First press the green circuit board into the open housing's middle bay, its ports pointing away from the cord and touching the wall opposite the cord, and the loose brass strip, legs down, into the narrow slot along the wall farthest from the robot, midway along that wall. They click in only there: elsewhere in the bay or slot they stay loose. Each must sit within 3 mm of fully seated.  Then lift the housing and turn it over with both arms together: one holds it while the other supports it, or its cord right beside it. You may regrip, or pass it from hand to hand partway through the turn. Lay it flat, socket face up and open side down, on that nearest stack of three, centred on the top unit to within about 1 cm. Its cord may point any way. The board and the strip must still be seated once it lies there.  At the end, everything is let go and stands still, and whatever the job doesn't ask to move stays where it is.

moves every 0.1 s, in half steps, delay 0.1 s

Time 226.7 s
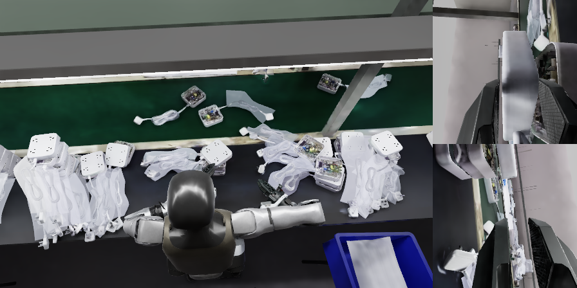C560 R535740347434508575511402519014e563691304 L494743364567505574501600493027e424736307

L485498510513496506490
L486494512512496502490
L487492512511496500490
L489488511508494499490
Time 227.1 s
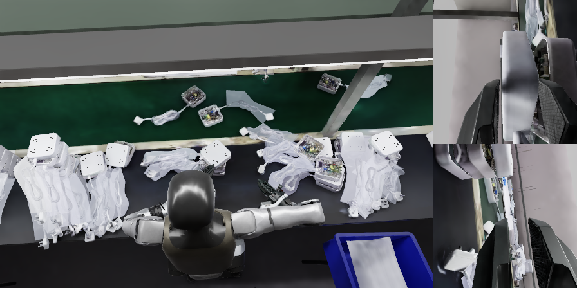C560 R535740347434508575511402519014e563691304 L493745364567505574498600495027e423736307

L490488513508494499490
L490486513508494499490
L490486513509496501490
L491486510508496499490
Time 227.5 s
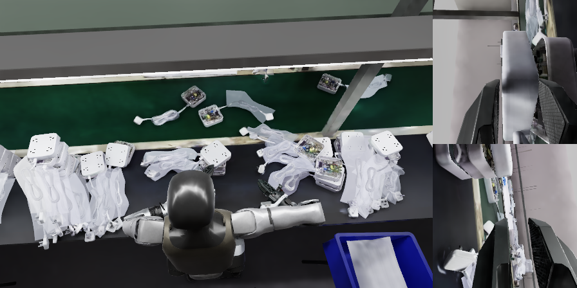C560 R535740347434508575511402519014e563691304 L493745364567504574498600496027e423736307

L495488509506496500490
L496492506
L497498503
hold
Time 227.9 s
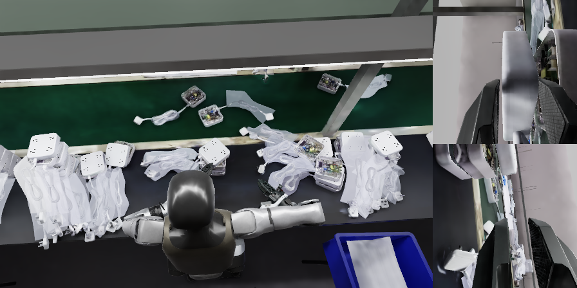C560 R535740347434508575511402519014e563691304 L492744365566502575498600499027e423736307

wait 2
L496508500
L493514499502498499490
L491516499
L490518497501496502490
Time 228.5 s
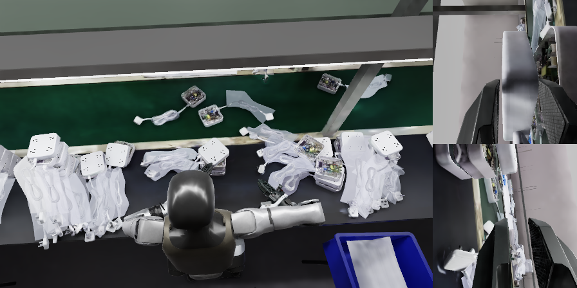C560 R535740347434508575511402519014e563691304 L491744365565500576499600501027e423736306

L494512496
L499514496
L500516496
L500516496
